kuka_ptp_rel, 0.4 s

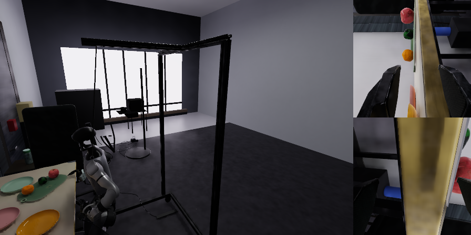R joints 24 -36 -11 17 -60 -30 -31, 189 -306 -21, 97 9 -24, 24 0 97, 82. L joints 25 41 -13 -3 101 -38 58, 103 77 7, 44 -90 0, -1 0 -100, 40. Camera -40 1221 850, -42 -87 -26, -90 44 0

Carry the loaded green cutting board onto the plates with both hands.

R: PTP_REL {A1 -6.73, A2 0.47, A3 3.59, A4 9.14, A5 -2.64, A6 0.22, A7 -4.20}
L: GRIP(38.9)
